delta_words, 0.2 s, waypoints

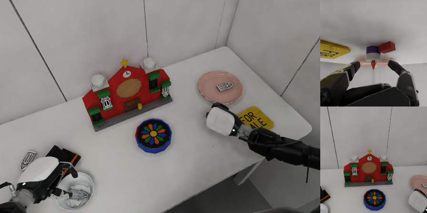R 226 748 510, 20 62 76, -97 0 25, 57, tips -11 111 179, -9 189 179, -9 118 108, -35 125 113, -59 129 105. L -266 680 218, 35 94 -2, 6 0 100, 43, tips 9 117 182, 9 182 180, 12 122 112, 39 125 116, 64 129 106. Camera 789, 0 80 60, 100 0 0

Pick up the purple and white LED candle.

R right 4 down 8 away 10 cw 1 close 2t500499500i500500500 L down 1 near 1 tipaway 0 open 7t500501500i500499500
